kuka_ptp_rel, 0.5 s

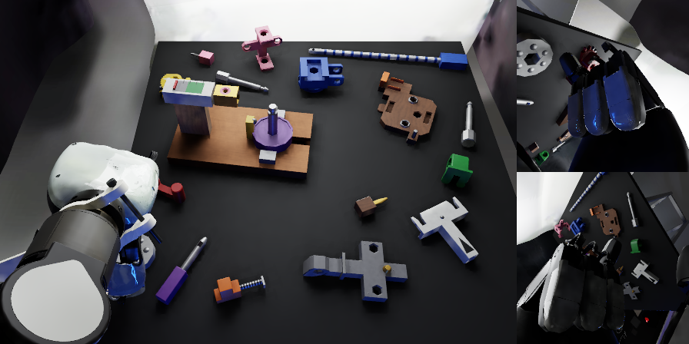R joints 5 -30 63 -132 47 16, 438 -319 183, 0 0 -100, -56 -83 0, 61, tips 39 115 69, 42 29 76, 23 74 4, 38 72 -9, 49 71 -26. L joints 46 -58 35 102 69 -45, 343 195 28, 1 -26 -97, 100 5 -1, 55, tips 32 -112 76, 33 -32 79, 17 -76 7, 31 -76 -4, 42 -80 -24. Camera 138 46 463, 56 0 -83, -4 -100 -3

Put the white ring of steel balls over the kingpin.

R: GRIP(66.0)
L: PTP_REL {A1 1.19, A2 -1.80, A3 1.32, A4 0.81, A5 0.61, A6 -1.11}
L: GRIP(51.5)
